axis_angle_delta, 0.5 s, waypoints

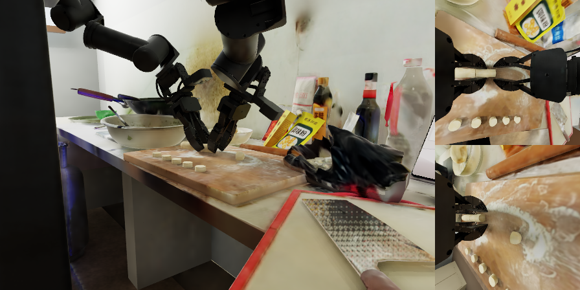R 316 93 40, -14 44 -89, -95 -31 0, 34. L 299 142 38, 15 -48 -86, -95 -30 0, 23. Camera -216 -619 208, 59 79 -18, 80 -60 0

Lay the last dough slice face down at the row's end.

right position: -0.1 0.1 0.0; rotation: 0.19 0.44 0.88 0.2; gripper: 2.0
left position: 0.0 0.0 0.0; gripper: 2.1
